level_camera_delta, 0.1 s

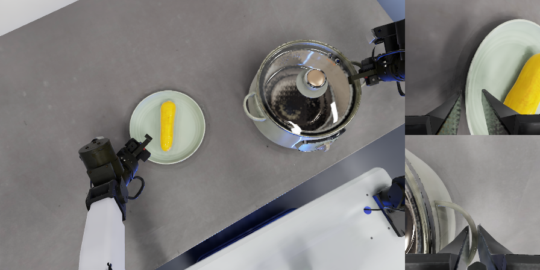R 382 697 320, -11 93 35, 96 0 29, 8. L -165 778 149, 11 82 56, 68 -47 56, 21. Camera 809, 0 97 23, 100 0 0

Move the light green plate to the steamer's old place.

R500500500500500500492 L500504497499501500501
